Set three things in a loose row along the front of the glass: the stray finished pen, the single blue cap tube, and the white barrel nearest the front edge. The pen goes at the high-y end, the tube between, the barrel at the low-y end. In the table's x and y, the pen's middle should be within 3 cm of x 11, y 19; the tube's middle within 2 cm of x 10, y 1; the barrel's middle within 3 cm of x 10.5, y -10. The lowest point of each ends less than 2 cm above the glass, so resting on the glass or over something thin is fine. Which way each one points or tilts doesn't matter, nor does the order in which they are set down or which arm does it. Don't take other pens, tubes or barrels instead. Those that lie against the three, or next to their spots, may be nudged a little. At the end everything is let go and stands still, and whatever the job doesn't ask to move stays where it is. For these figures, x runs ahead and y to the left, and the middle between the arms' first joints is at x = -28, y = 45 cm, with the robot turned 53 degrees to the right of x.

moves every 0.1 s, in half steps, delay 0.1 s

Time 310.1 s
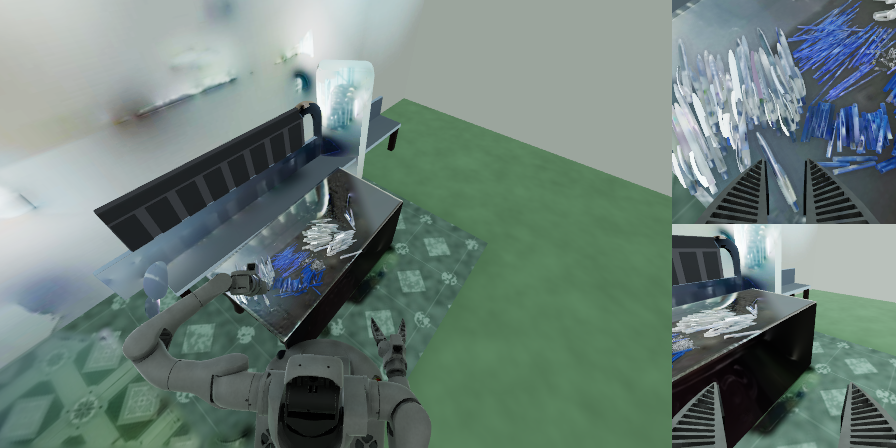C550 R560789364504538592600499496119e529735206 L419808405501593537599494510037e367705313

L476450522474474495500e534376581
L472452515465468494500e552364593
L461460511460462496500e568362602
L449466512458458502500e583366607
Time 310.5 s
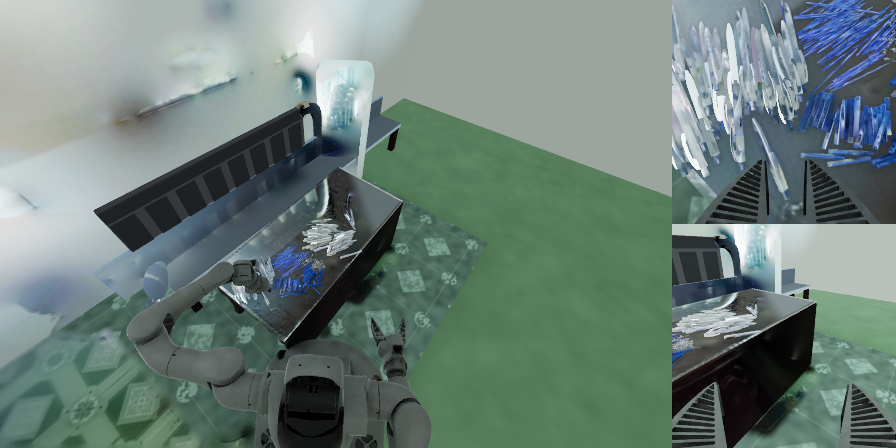C550 R560789364504538592600499496119e529735206 L422810403504597523598491519037e371697323

L437478520464460506500e584388598
L438486533478468509500e576418578
L462490545492482507500e555454553
L492508524496492501500
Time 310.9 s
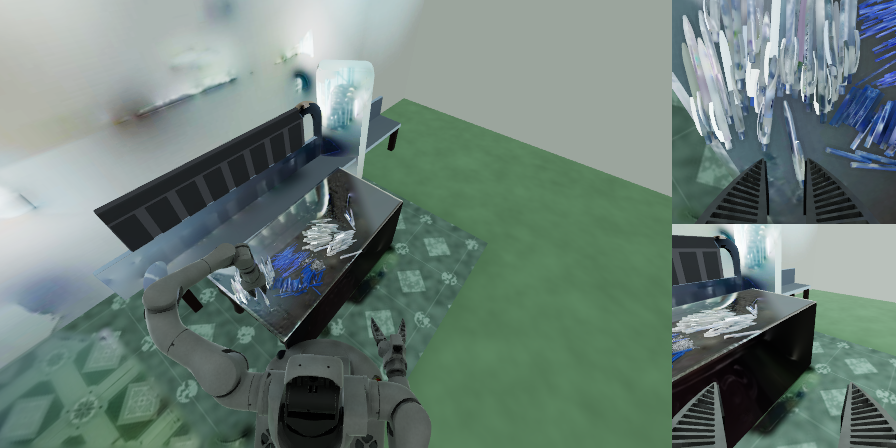C550 R560789364504538592600499496119e529735206 L415812402501600502592499539037e382684338

L501512504
L502518495
L503518497e519492514
L499518498e521488515
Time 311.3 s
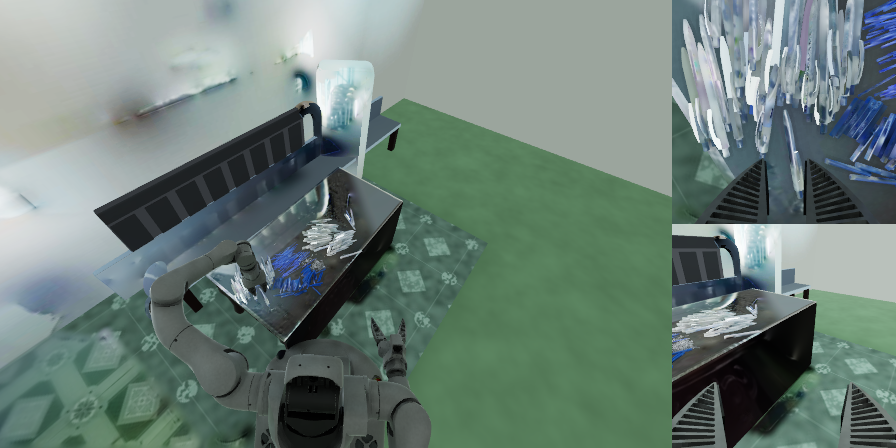C550 R560789364504538592600499496119e529735206 L414815403500600500591500541037e385683341

L503502514
L504506509
L501510502
L497512499
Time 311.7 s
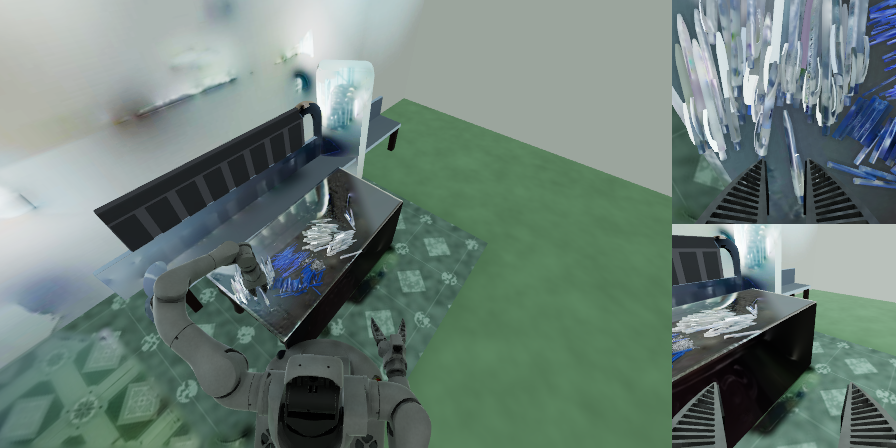C550 R560789364504538592600499496119e529735206 L415817404501600500591499541037e388682343

L498512501
L498510501e513496510
L498506501e512494508
L501494508
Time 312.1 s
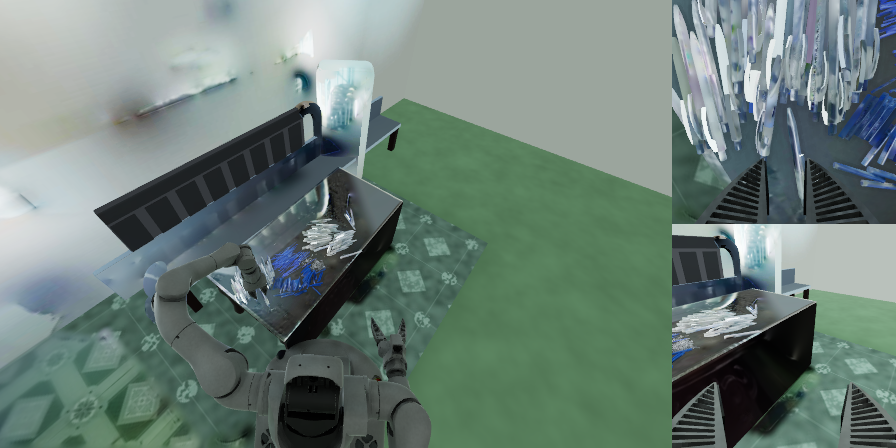C550 R560789364504538592600499496119e529735206 L414820403500600500591500541037e389682344

L502496506
hold
hold
hold
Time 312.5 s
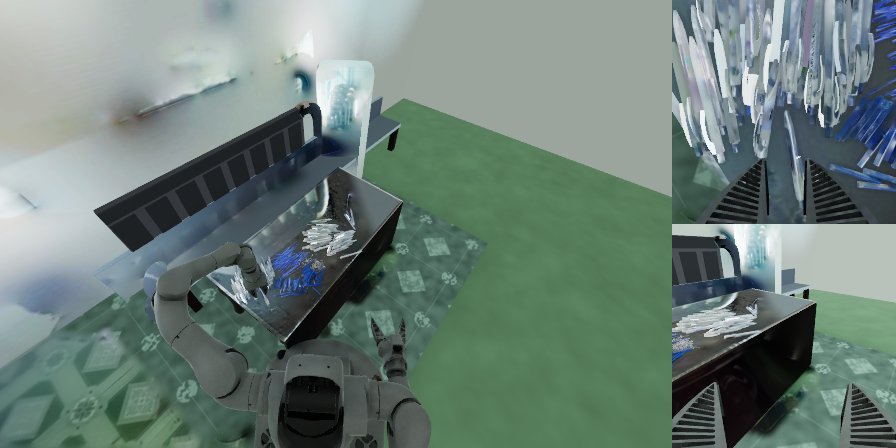C550 R560789364504538592600499496119e529735206 L414819404500600500591500541037e389681345

L503502503498496501489
L507504506498494501489
L504506505501496502494
L505506502500496500500
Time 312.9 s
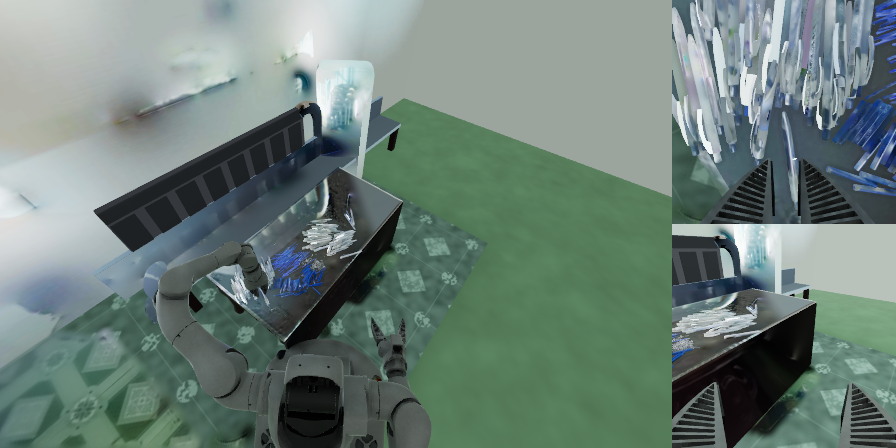C550 R560789364504538592600499496119e529735206 L415819405500600500590500544025e390681346

L507506502500496500500
L505506502498494501500
L504508500
L498516494
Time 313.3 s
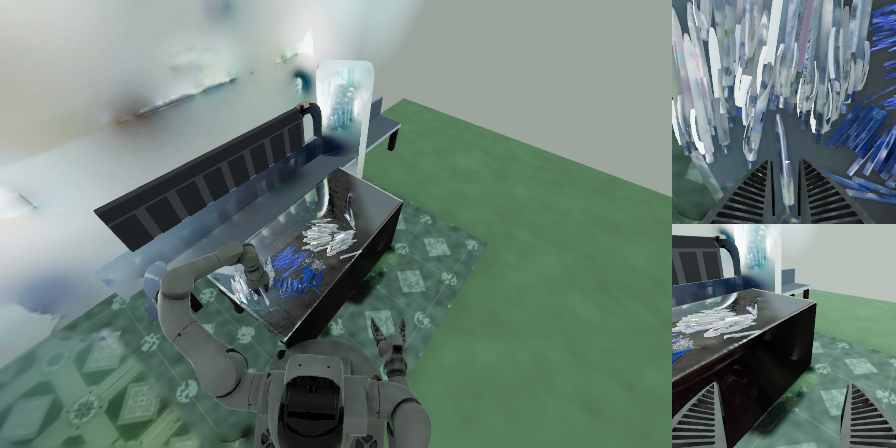C550 R560789364504538592600499496119e529735206 L417820406500600500588500547025e391682346

L498512494
L499510498
L500510500
L498508501
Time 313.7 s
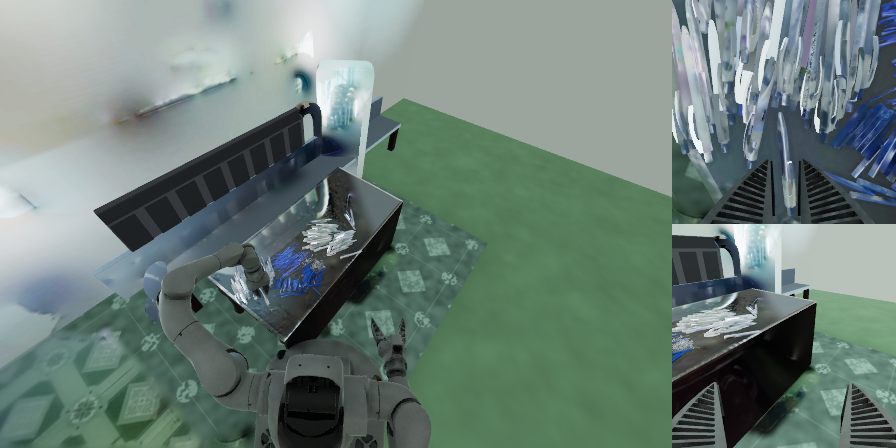C550 R560789364504538592600499496119e529735206 L417822405501600499588500547025e391684347

L498508501
L498510501
L498512501
L498512501
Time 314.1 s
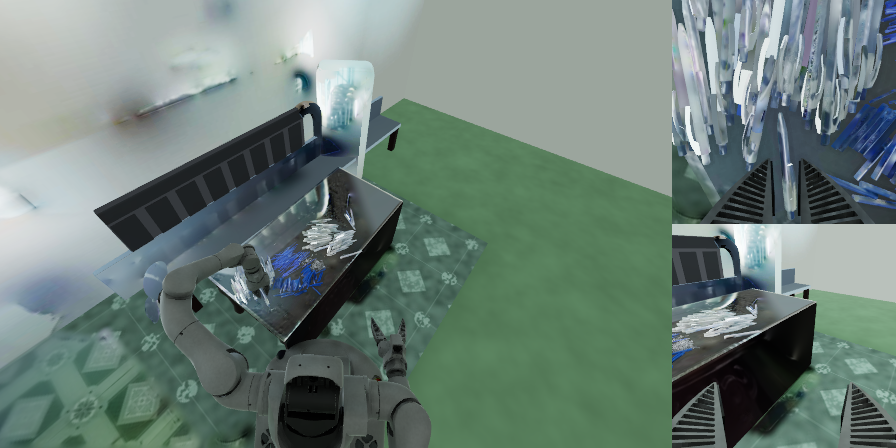C550 R560789364504538592600499496119e529735206 L417823405501600499588500547025e391685347

L498512501
L500512500
L500512500
L498512501
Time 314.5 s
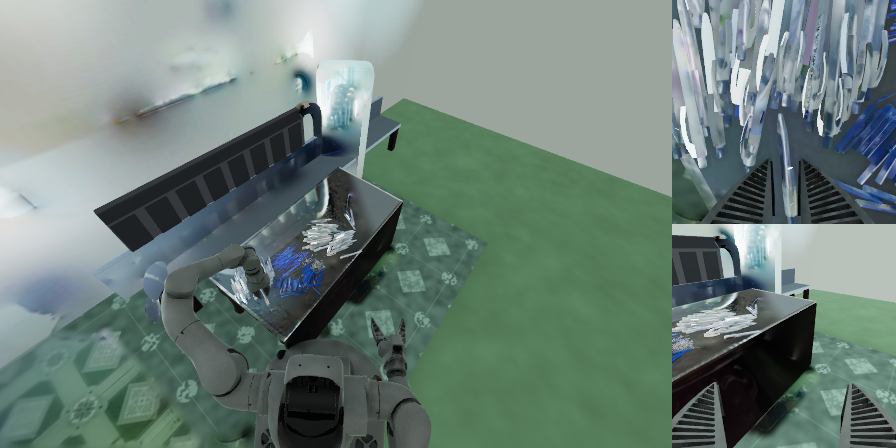C550 R560789364504538592600499496119e529735206 L417826405500600499588500547025e392686348

L498510501
L498510501
L498512501
L500512500
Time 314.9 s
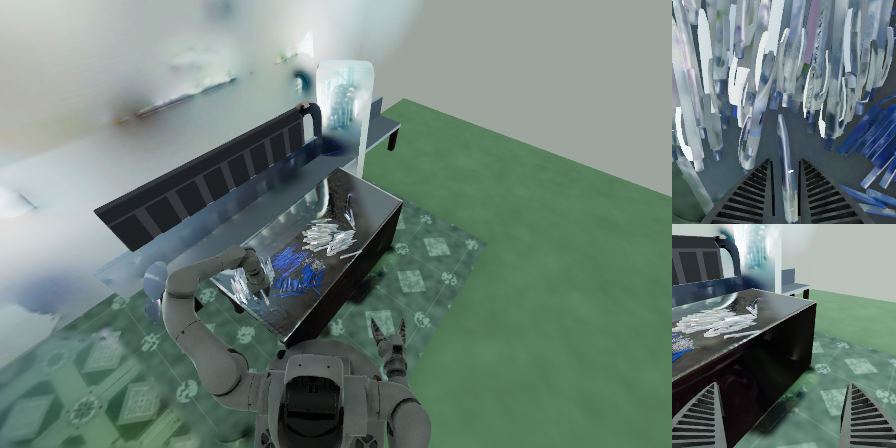C550 R560789364504538592600499496119e529735206 L417827405500600499588500547025e392687348

L500500500
L500500500
hold
hold
L500498500500500500475
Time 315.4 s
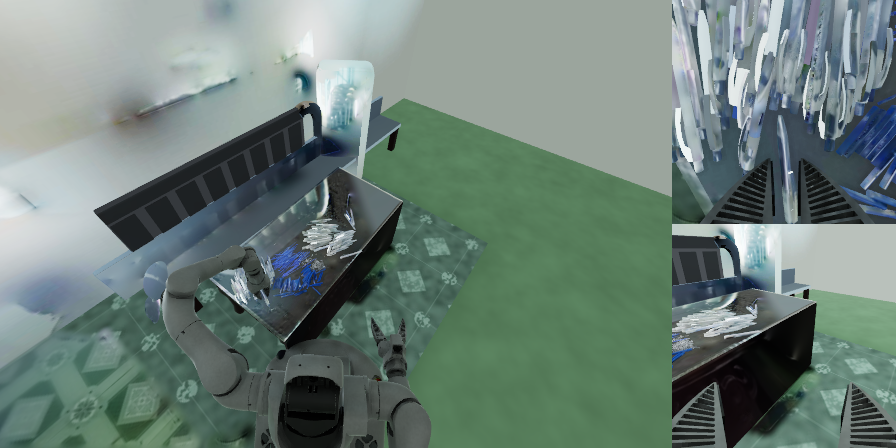C550 R560789364504538592600499496119e529735206 L417827406500600499588500547025e392687348

L500498500500500500475
L499500498500500500492
L499500498500500500492
L499500498500500500492
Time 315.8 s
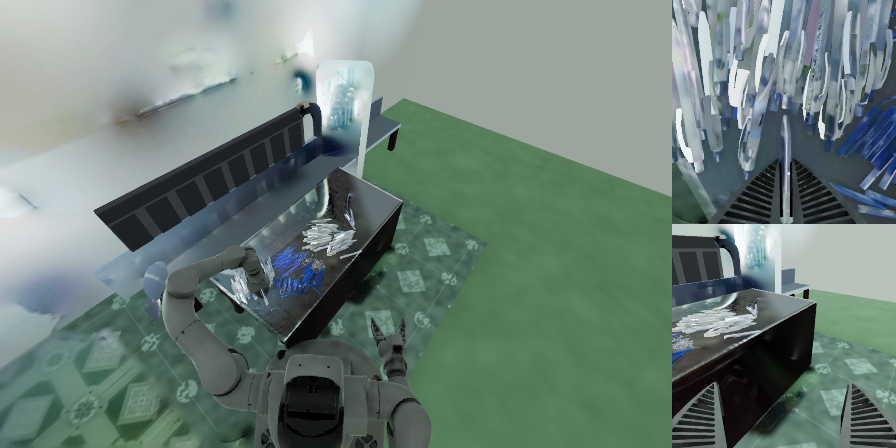C550 R560789364504538592600499496119e529735206 L416827406500600499588500548008e392686348

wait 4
L502492499
L504482500
L520472496500506500492
L535468491499512498492
L552470486499524498492
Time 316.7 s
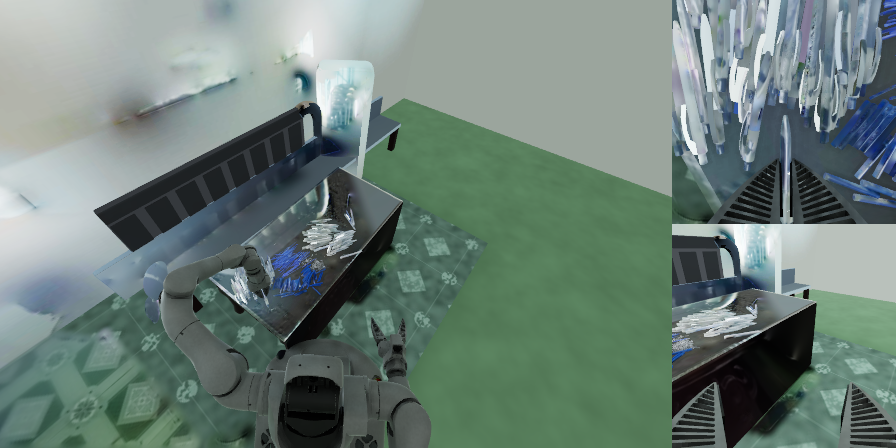C550 R560789364504538592600499496119e529735206 L418823405500600499589501545008e392684348

L564474483502534499492
L568482482502538499492
L572486480499538498492
L569492479500538500492
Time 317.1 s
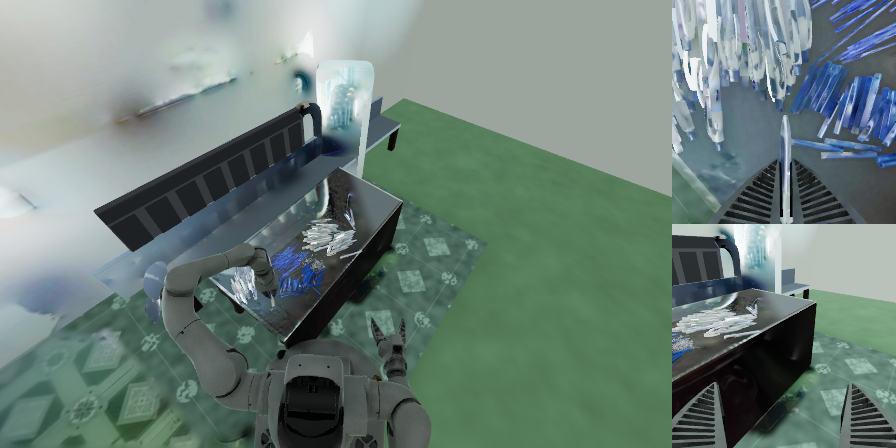C550 R560789364504538592600499496119e529735206 L430819401500600500597500524008e394681348

L569496479500538500492
L570500477499538498492
L570506477499538498492
L567512474498536501492e548494524
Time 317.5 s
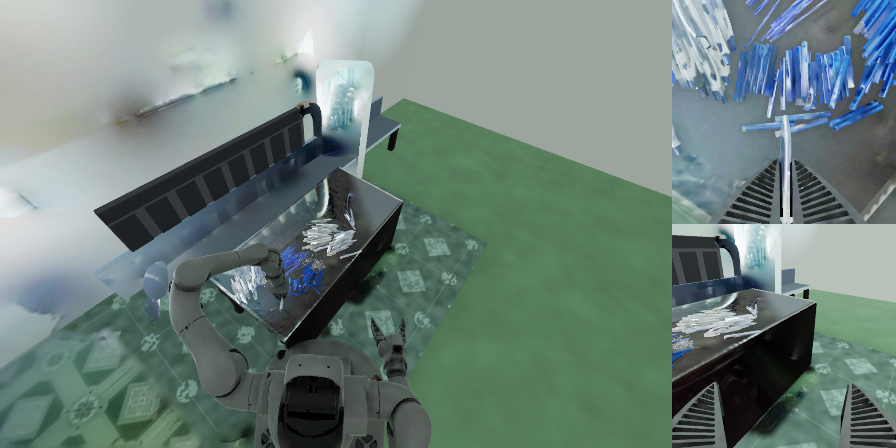C550 R560789364504538592600499496119e529735206 L443818398500600501600500498008e400679352

L560516477498530501492e547496522
L548512481498524501492
L537514485499516498492
L529518486499510498492
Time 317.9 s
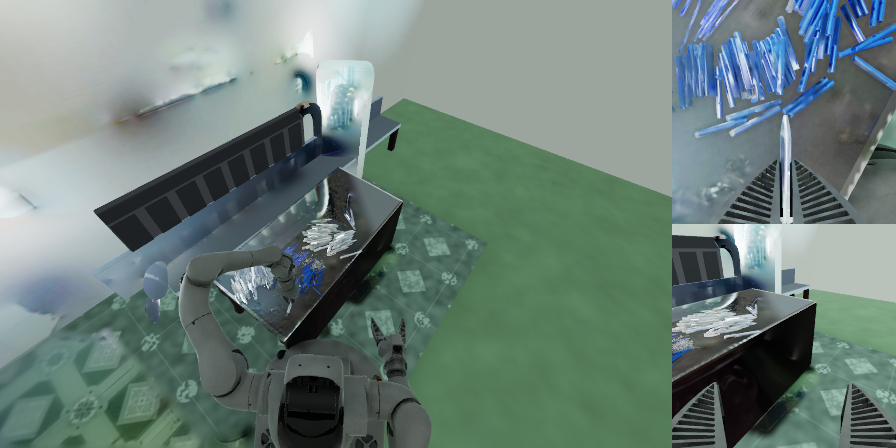C550 R560789364504538592600499496119e529735206 L453820395500600500598500480008e408679356

L525518488498508501492
L522514491
L516510496500504500492
L510510498
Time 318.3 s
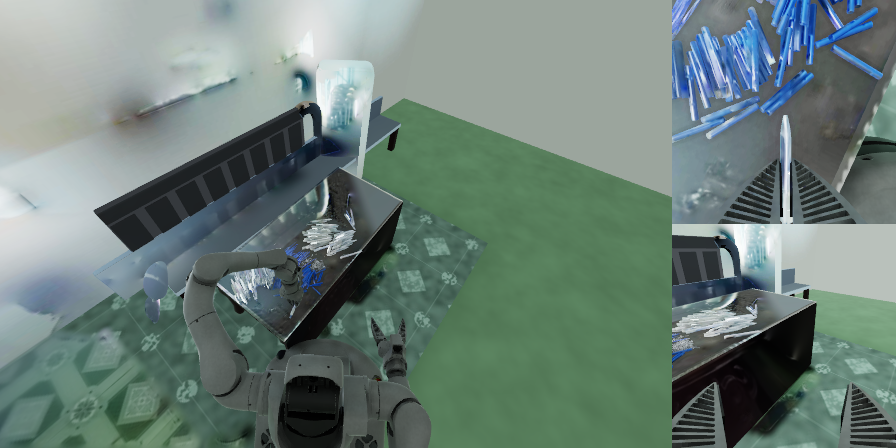C550 R560789364504538592600499496119e529735206 L457823393499600500597501475008e411680357

L507512497
L509512496
L509512496e512500504
L508512499
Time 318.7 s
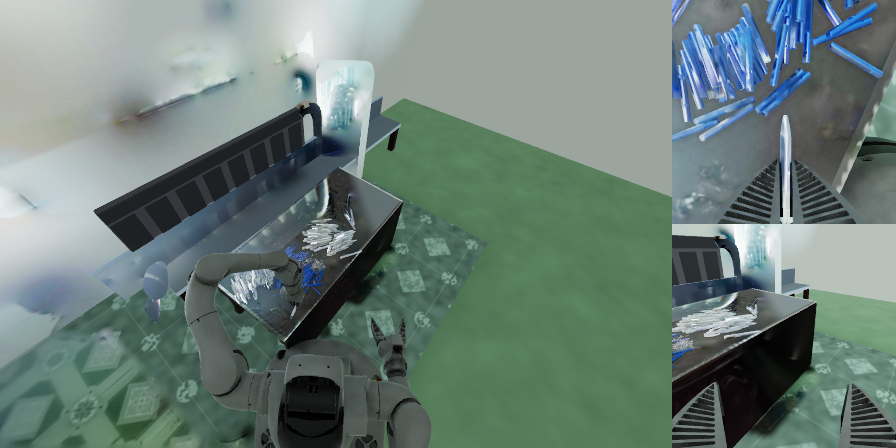C550 R560789364504538592600499496119e529735206 L458825393499600500597501474008e412681358

L505504502499500498514
L503502503499500498514
L502502499500500500513
hold
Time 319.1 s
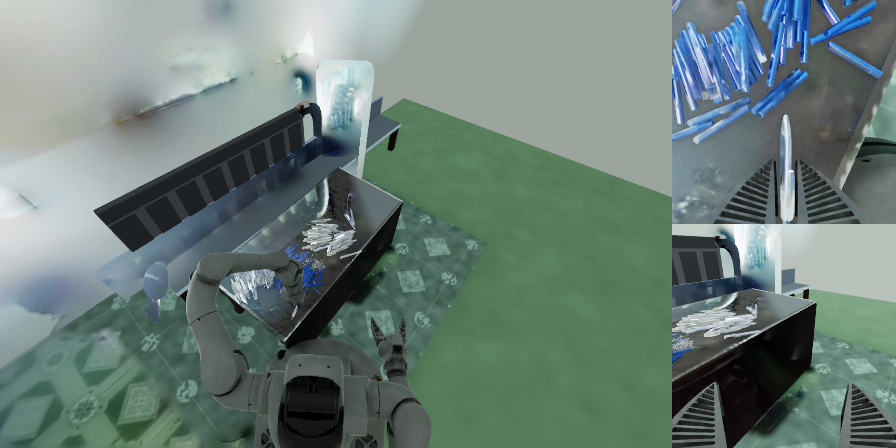C550 R560789364504538592600499496119e529735206 L459826393500600500597500474019e413681358

hold
hold
hold
L504486500
L505472502
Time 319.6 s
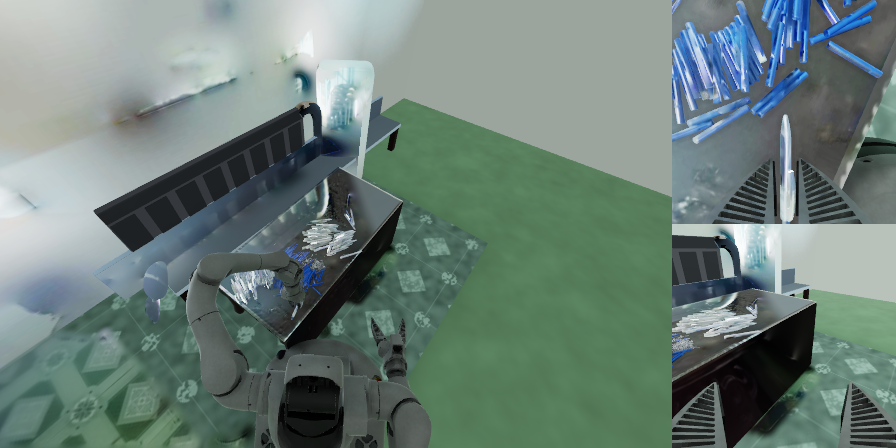C550 R560789364504538592600499496119e529735206 L459826393500600500597500474021e413681358

L513464510501512497511
L517464515501524497511
L518472519503532497507
L520480518502536495500
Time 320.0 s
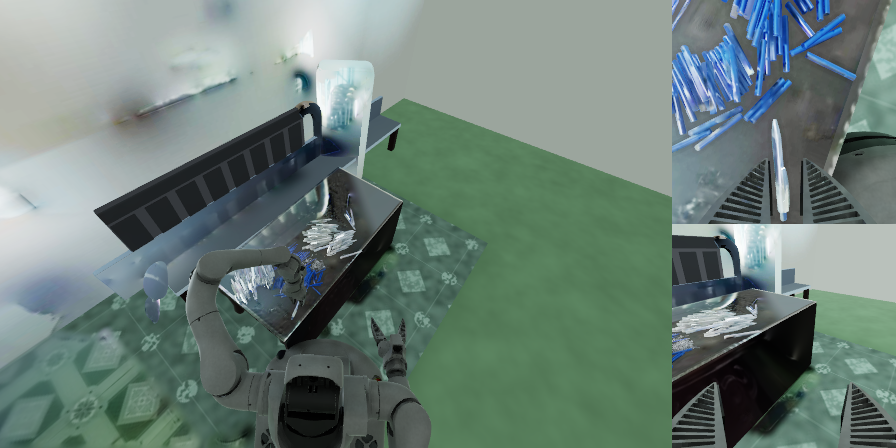C550 R560789364504538592600499496119e529735206 L462820394501600500593499464030e414678358

L519486514500536496500
L515490511501536497500
L517494510500536496500
L519496510500536496500
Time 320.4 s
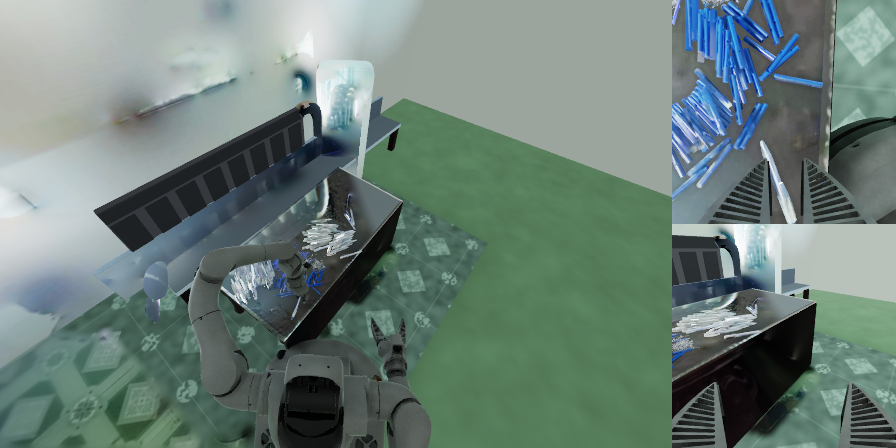C550 R560789364504538592600499496119e529735206 L466817398505600501580497441031e416678358

L516498509499536498500
L516500509499536496500
L516500509500536496500e506508504
L517502506500536496500
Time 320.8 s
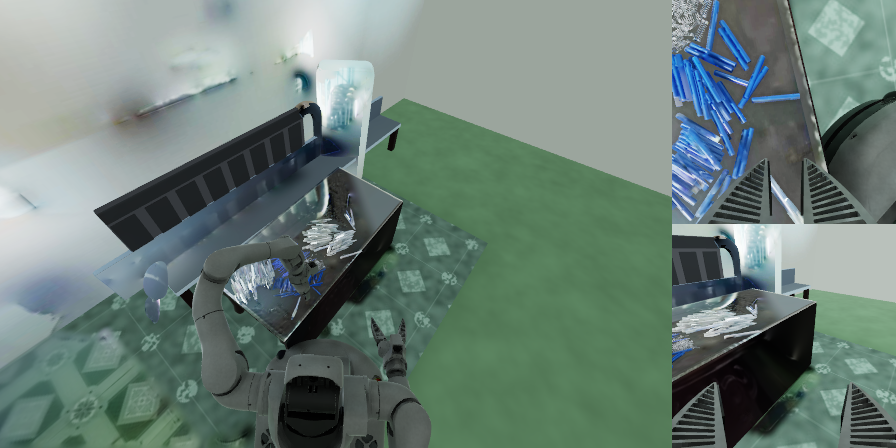C550 R560789364504538592600499496119e529735206 L469816402508600501562495421031e418679359

L519502505500536496500
L522502506500536496500
L523502508500536496500
L524498512500536496500
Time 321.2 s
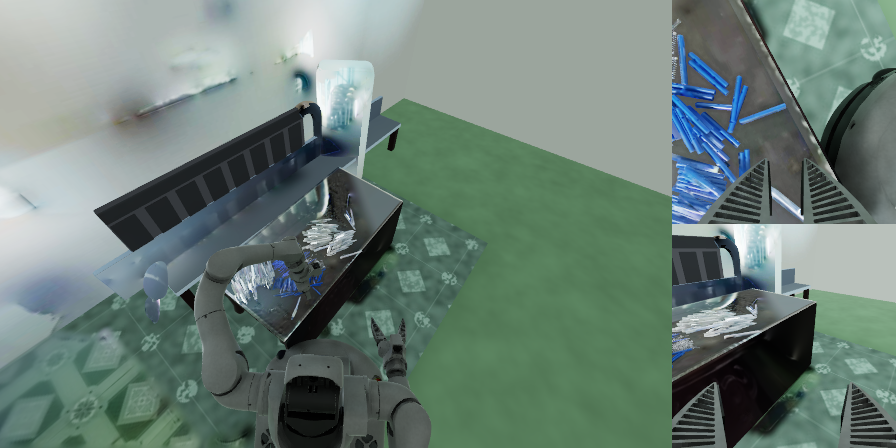C550 R560789364504538592600499496119e529735206 L472817403511599499539494408031e420679360

L523498515502538495500
L524498516504538494500
L523500515502536495500
L521500515502536495500
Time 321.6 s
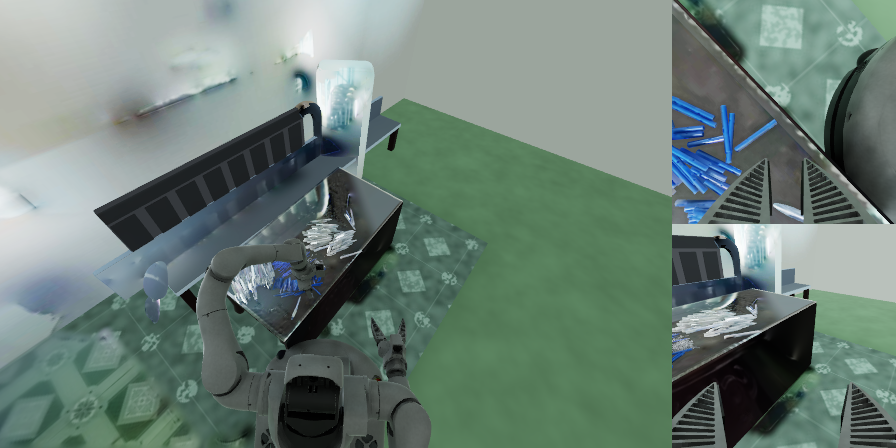C550 R560789364504538592600499496119e529735206 L476818405513599496513495401031e424679360

L521500515502536495500
L521500515502538495500
L519504514502538495500e507518506
L518506512500536496500e505524507
